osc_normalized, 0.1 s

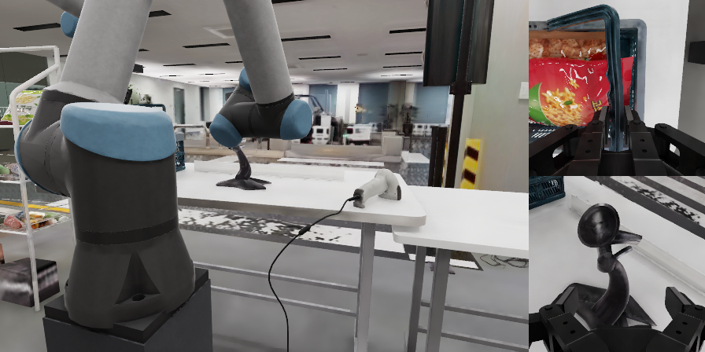R 605 -161 143, 72 39 -58, 58 -79 20, 85. L 602 310 241, 0 0 -100, -100 -2 0, 14. Camera -298 -522 225, 93 31 -19, 31 -95 0

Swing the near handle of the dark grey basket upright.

[0.000, 0.000, 0.000, 0.000, 0.000, 0.000, -0.99, 0.040, -0.002, 0.022, 0.000, 0.000, 0.000, 0.34]
